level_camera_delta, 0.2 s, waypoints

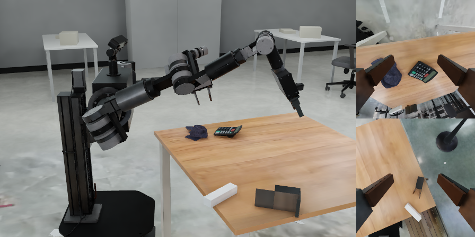R 439 453 1338, 47 88 -1, -4 0 -100, 74. L 162 704 2241, 28 95 -14, 93 -24 27, 74. Base. Head -14 36. Camera 851, 0 34 94, 100 0 0

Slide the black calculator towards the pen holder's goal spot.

R500500500500500500500 L509512472495481506500 B500500500 E500500
